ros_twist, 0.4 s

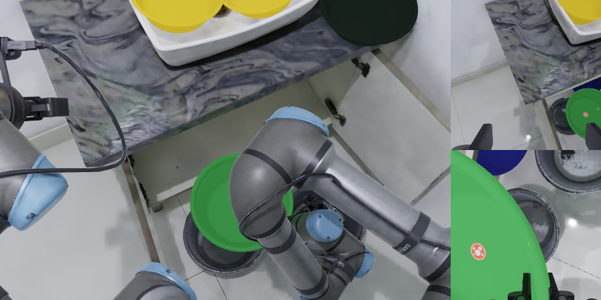R 352 -106 -315, 24 23 -94, -71 -62 -34, 17. L 376 358 431, 49 -1 -87, -1 -100 1, 87. Camera -49 79 1160, 41 -3 -91, -8 -100 0

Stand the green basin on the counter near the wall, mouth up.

right_twist: {linear: {x: 0.006, y: -0.038, z: 0.224}, angular: {x: 0.00, y: 0.01, z: 0.31}}
right_gripper: {position: 0.000}
left_twist: {linear: {x: 0.000, y: 0.000, z: 0.000}, angular: {x: 0.00, y: 0.00, z: 0.00}}
left_gripper: {position: 0.087}
